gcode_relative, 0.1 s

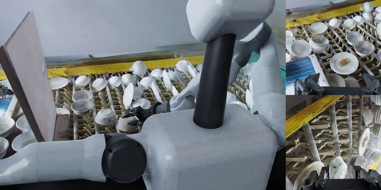R 511 100 100, 63 59 -51, 13 57 82, 42. L 535 571 294, 70 -39 -60, -49 -87 -1, 89. Camera -518 304 783, 85 -23 -47, -26 -96 0

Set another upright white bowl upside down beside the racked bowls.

T1 G91 G1 X0.2 Y-2.1 Z5.5 A-0.4 B0.2 C-0.1 S48.5
T2 G91 G1 X0.0 Y0.0 Z0.0 A0.0 B0.0 C0.0 S88.8
